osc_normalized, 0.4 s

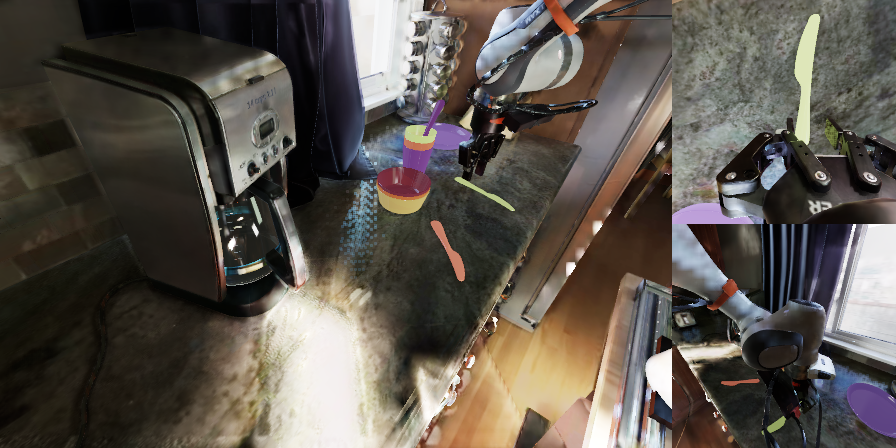R 477 -225 38, -1 1 -100, 26 97 1, 45. Camera 258 541 428, 52 -60 -61, -75 -67 1

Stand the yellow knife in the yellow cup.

[-0.002, 0.000, -0.074, 0.000, 0.000, 0.000, 0.21]
